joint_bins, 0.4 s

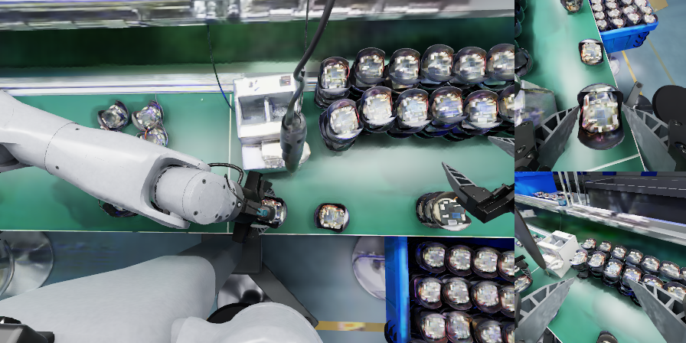R joints -5 42 -4 -99 60 10 63, 243 -505 271, 70 38 -61, 48 -88 -1, 82. L joints 18 -81 16 -114 -73 51 10, 152 -184 73, -10 -48 -87, -97 23 -2, 65. Camera 155 -203 749, 13 6 -99, 1 -100 -6

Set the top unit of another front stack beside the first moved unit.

128 128 128 128 128 128 128 253 137 95 124 150 79 125 184 73
